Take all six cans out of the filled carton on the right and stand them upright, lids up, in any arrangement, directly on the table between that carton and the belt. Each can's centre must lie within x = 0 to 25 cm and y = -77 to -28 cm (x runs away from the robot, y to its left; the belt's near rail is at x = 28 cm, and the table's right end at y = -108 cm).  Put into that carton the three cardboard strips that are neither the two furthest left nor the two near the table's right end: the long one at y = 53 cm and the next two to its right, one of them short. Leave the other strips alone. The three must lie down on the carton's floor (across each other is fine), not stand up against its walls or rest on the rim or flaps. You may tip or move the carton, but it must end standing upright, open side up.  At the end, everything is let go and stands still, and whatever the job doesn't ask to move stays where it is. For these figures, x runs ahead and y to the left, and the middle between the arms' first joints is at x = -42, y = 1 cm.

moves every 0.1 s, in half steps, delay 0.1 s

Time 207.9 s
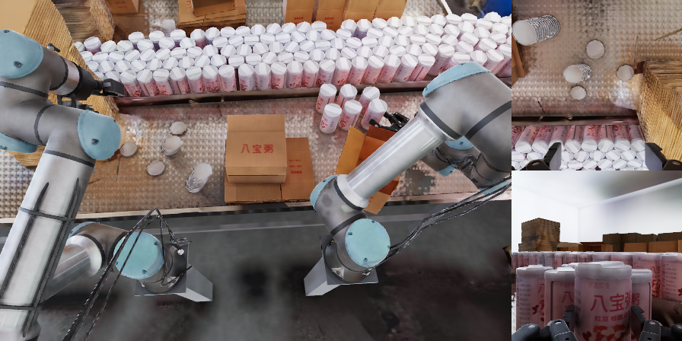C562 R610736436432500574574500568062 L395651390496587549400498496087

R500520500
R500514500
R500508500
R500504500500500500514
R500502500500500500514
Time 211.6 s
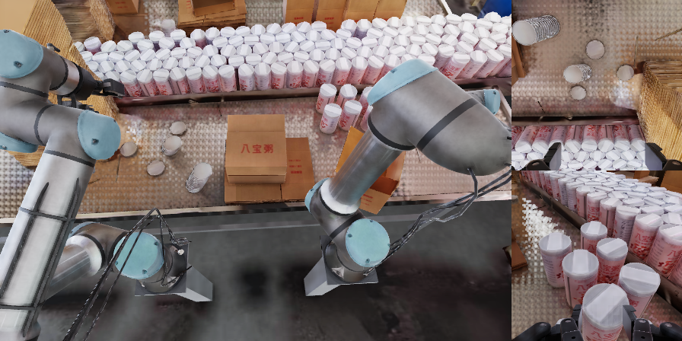C562 R613720431440565547558495581048 L395651390496587549400498496087

hold
hold
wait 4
R494500502502496500500
R477500511502488494500
R454498525503472486500
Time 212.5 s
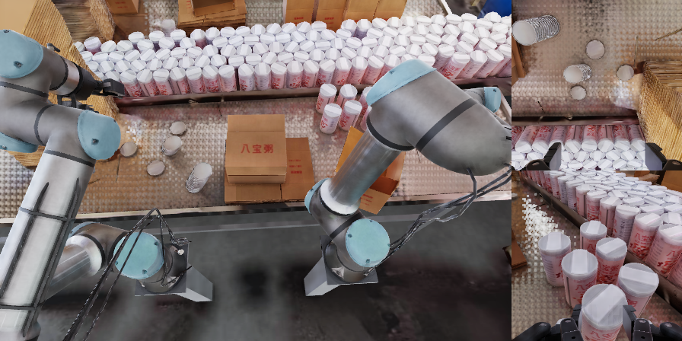C562 R613720431440566546557494582048 L395651390496587549400498496087

R423496542505454476500
R391492558506436466500
R358488572510418459500
R325482580515402451500
R295476586519388447500
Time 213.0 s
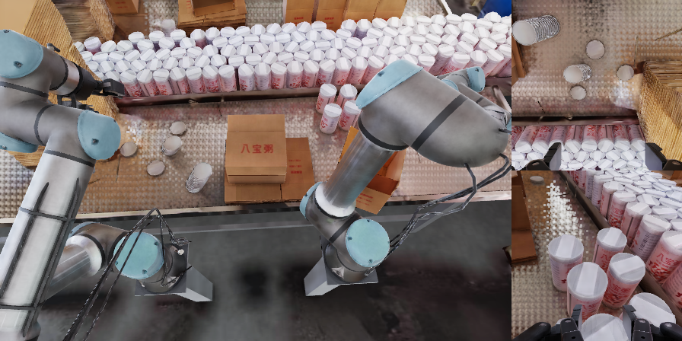C562 R598718439440574531528484595048 L395651390496587549400498496087

R267468587523376443500
R312474565519402455500
R294466562521396453500
R272458557525390453500
R239446553529376450500
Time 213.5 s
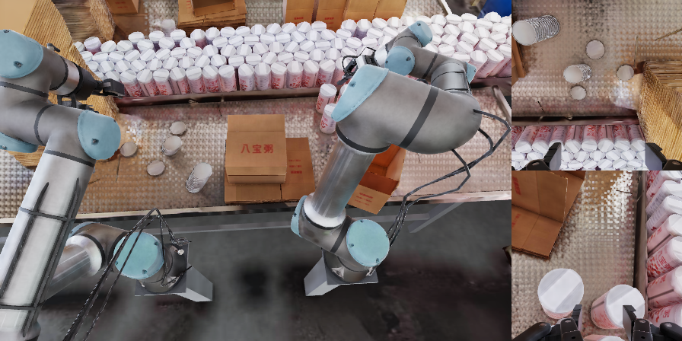C562 R567713451451587507468474591048 L395651390496587549400498496087

R285454540524400459500
R268446531526396459500
R253440518530394460500
R303452511524416469500
R282444500526410467500
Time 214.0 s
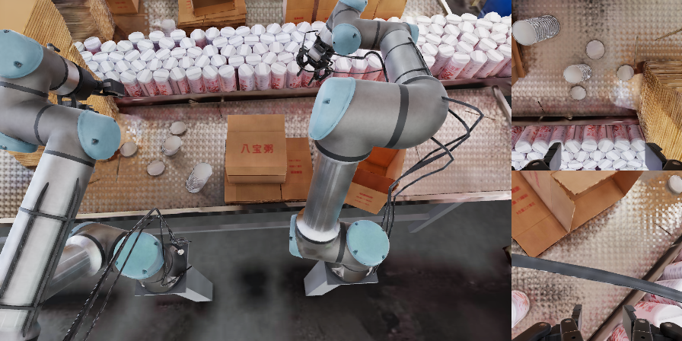C562 R531705456470596498419476554048 L395651390496587549400498496087

R272436487528408470500
R259430476530404468500
R309444477523426475500
R317444470521430477500
R336448467519438479500
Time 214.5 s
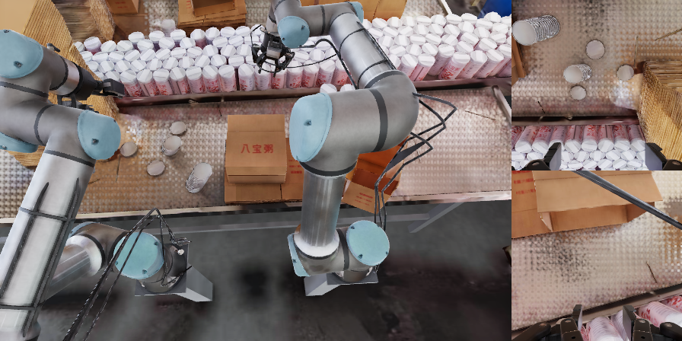C562 R500696454485599502402485511048 L395651390496587549400498496087

R354454466519444481500
R384464469515456485500
R423476478511470491500
R455486485506482494500
R476494493502490498500
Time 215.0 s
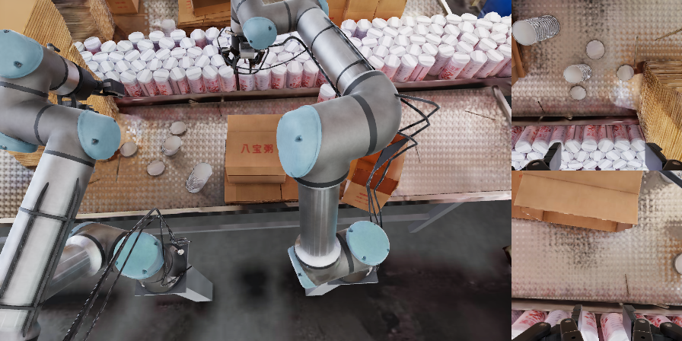C562 R482690450492599507401493486048 L395651390496587549400498496087

R490498497
R496500500
hold
hold
hold
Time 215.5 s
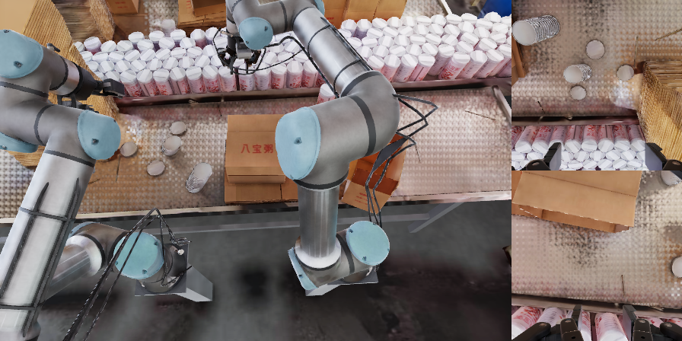C562 R480689450492599508402493484048 L395651390496587549400498496087

R487526509500498498500
R456588534502492496500
R415674557506486494500
R378760571510478493500
R395728558508480494500
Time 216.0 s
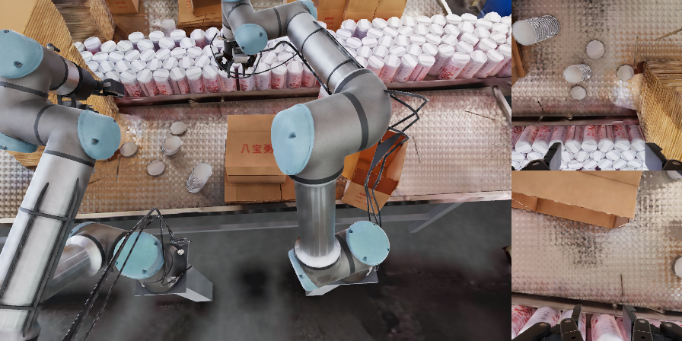C562 R474702455493599508402495480048 L395651390496587549400498496087

R383766545510478493500
R416696527506484494500
R413708515506482494500
R430678506506484496500
R448632503504488496500
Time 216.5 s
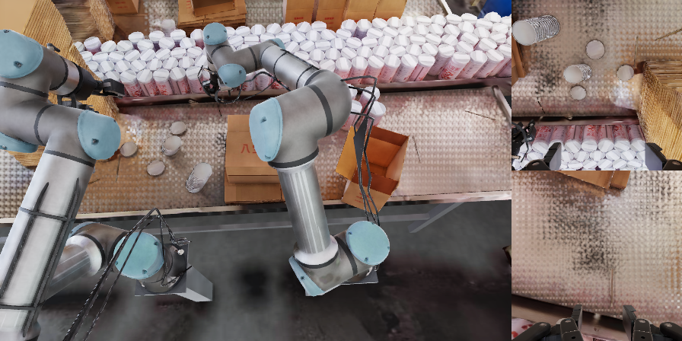C562 R458737460495599512405499470048 L395651390496587549400498496087

R468586500504492498500
R484548499
R492524500
R498512500
R500506500
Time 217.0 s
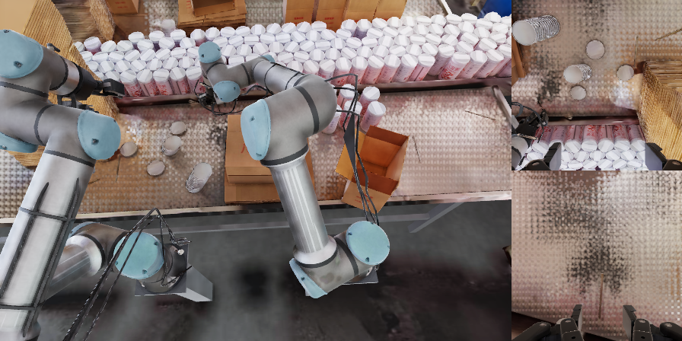C562 R454747460495599513406500466048 L395651390496587549400498496087

hold
hold
hold
hold
hold
R500502502500502500472
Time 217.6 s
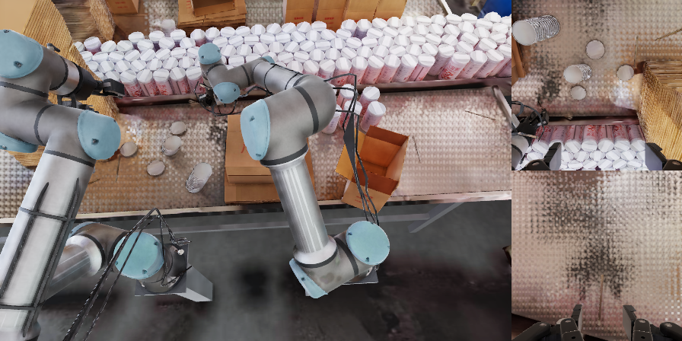C562 R454748460495599513406500466048 L395651390496587549400498496087

R500506502500504500472
R500510504500506500472
R500514504500506500490
R500514504500506500483
R500514504
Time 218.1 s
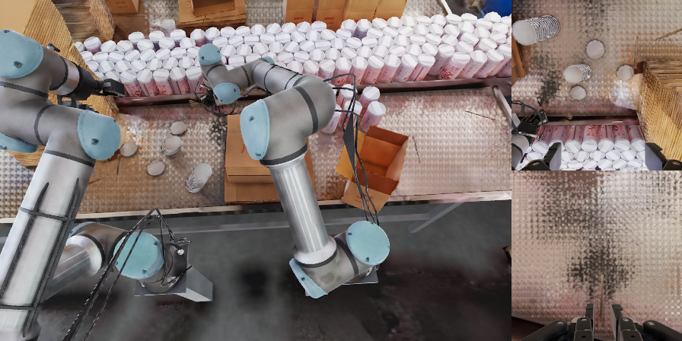C562 R454749460496599513405500468020 L395651390496587549400498496087

R500512504500506500500
R500512504
R500510504
R500510504
R500508504
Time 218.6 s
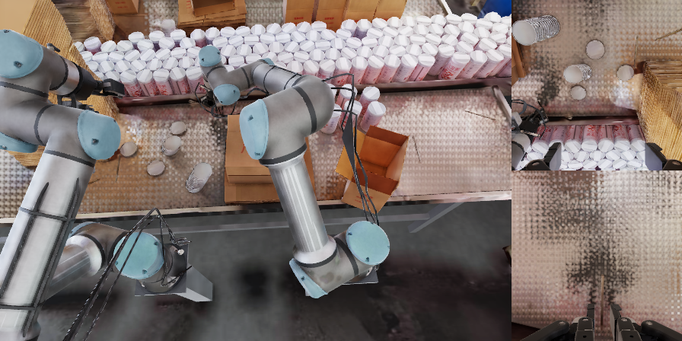C562 R454751461496599513404500470020 L395651390496587549400498496087

R500508504
R500508504
R498508502
R500508502
R500506502
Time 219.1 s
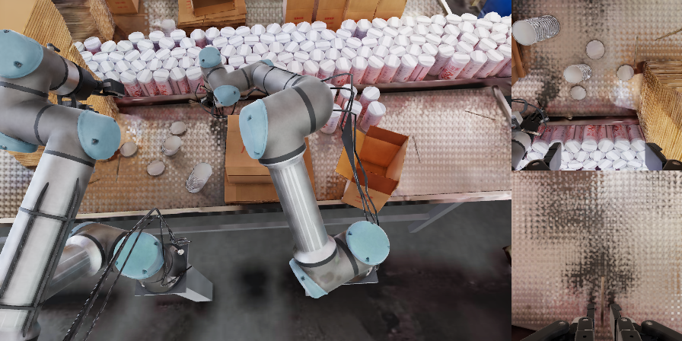C562 R454752461496599513404500471020 L395651390496587549400498496087

R500506502
R500508502
R500508500
R500508500
R500506500
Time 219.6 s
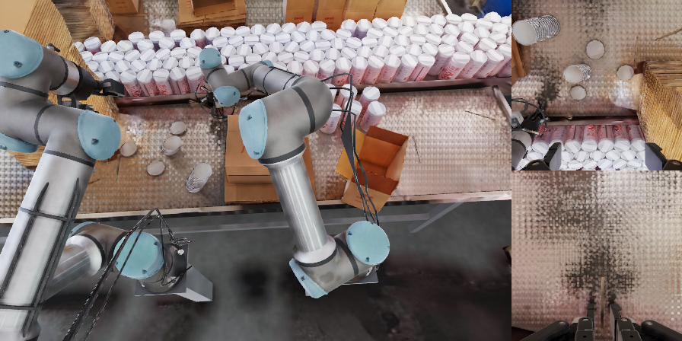C562 R454753461496599514404500471020 L395651390496587549400498496087

R500504500
hold
hold
hold
hold
hold
R500502500
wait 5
R500502500
hold
hold
hold
R500500500500502500480
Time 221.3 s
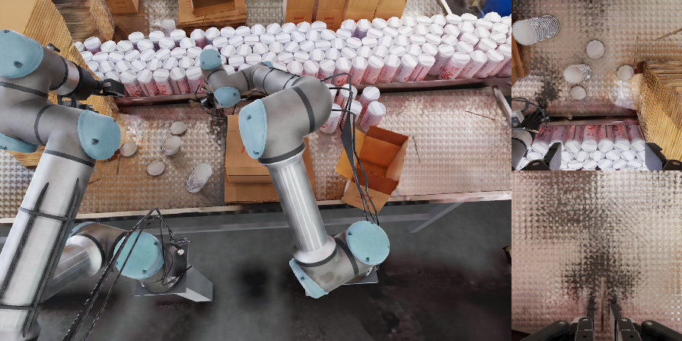C562 R454754461496599514404500471020 L395651390496587549400498496087

R500500500500502500480
R500500500500502500480
hold
R500502500500500500491
hold
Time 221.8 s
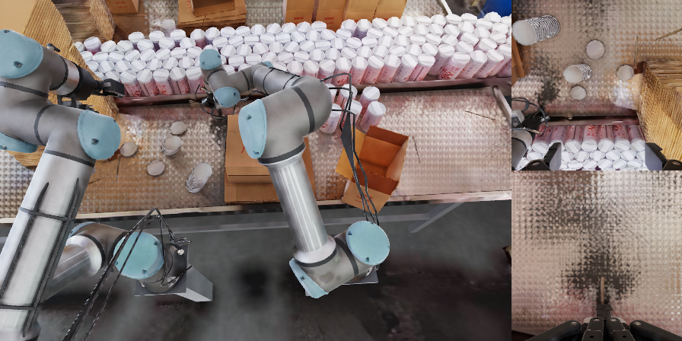C562 R454754461496599514404500472001 L395651390496587549400498496087

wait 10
R500488500
R500476500
R500476500
R500476500
R498480502
R498486502
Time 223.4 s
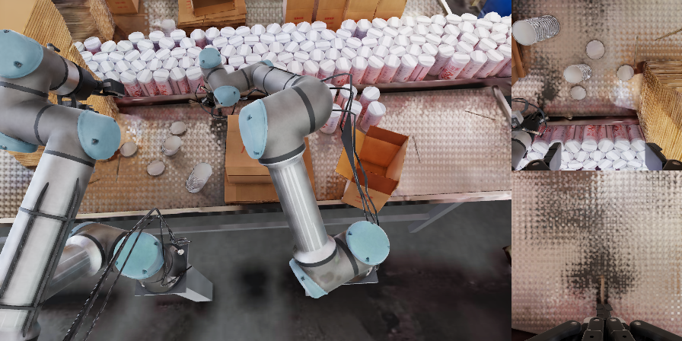C562 R454752461496599513404500472001 L395651390496587549400498496087

R498490502
R498490502
R500492502
R500494502
hold
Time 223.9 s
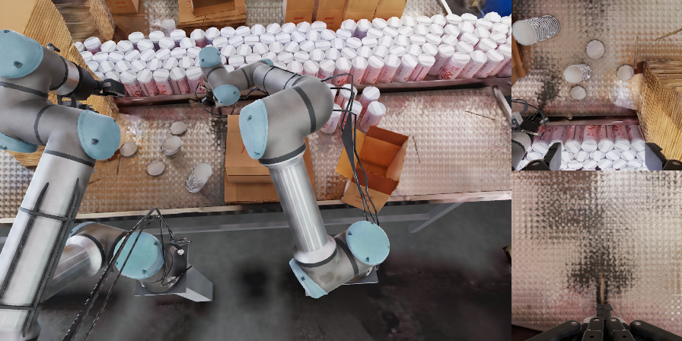C562 R454751461496599513404500471001 L395651390496587549400498496087

hold
hold
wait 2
R514462495
R539388480
R554350471
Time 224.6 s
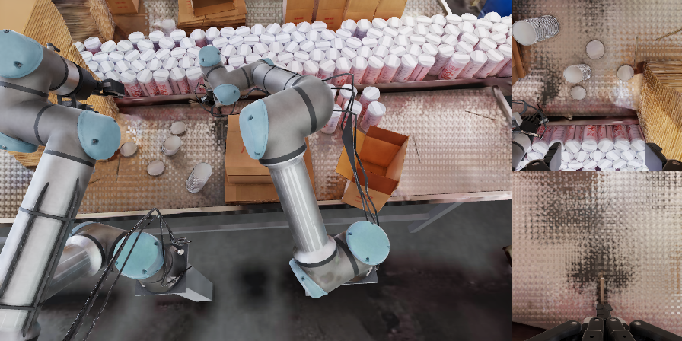C562 R455748461496599514404500471001 L395651390496587549400498496087

R548370473
R535408478
R521448485
R511476491
R506490494
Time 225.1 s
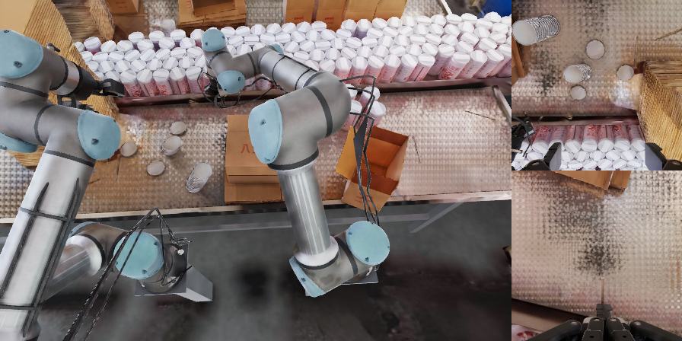C562 R461732458496599514404500471001 L395651390496587549400498496087

R504496496
hold
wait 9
R514496503500504500499
R560476507498514500499
R632448512496530500498
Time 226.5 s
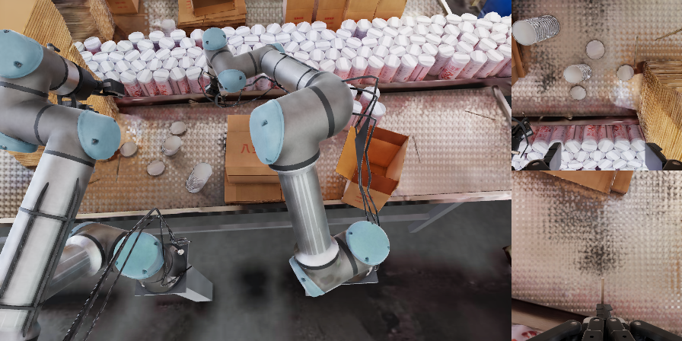C562 R462732458496599514404500472001 L395651390496587549400498496087

R716414506494550500499
R694422503494546500499
R753402482494560500499
R695426481494548500499
R757408453494564500499
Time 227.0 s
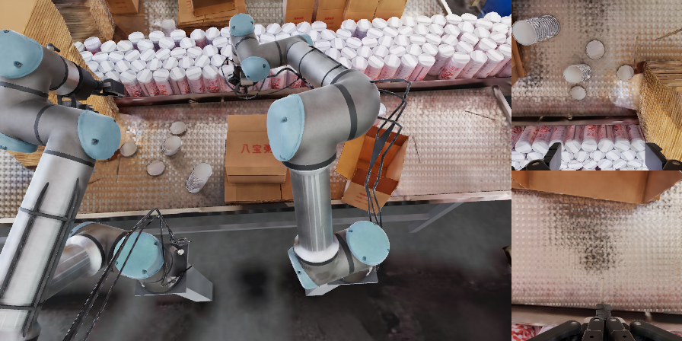C562 R492720458499599511400500496001 L395651390496587549400498496087

R701428457494550500499
R763412417492570500498
R702434429494556500499
R759422381492576502499
R698442399494560500499
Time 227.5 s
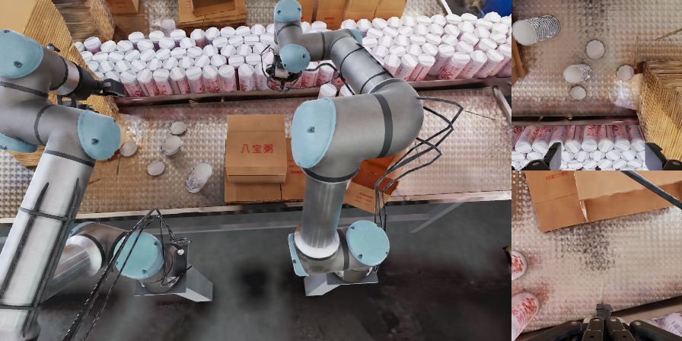C562 R526709450502600507404500527001 L395651390496587549400498496087

R739434347492578502498
R679452374494560502499
R709452322492580502498
R652466356492562502499
R669472305490580501499
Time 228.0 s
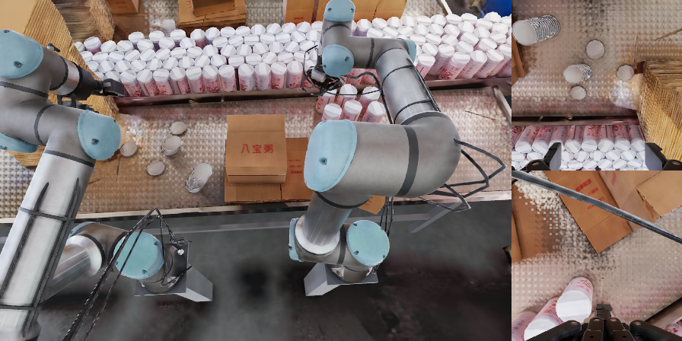C562 R558700429503600503420501560001 L395651390496587549400498496087

R666482265490594503499
R629490303492578502499
R615502278492586504499
R589516275490588503499
R569530272490592503498
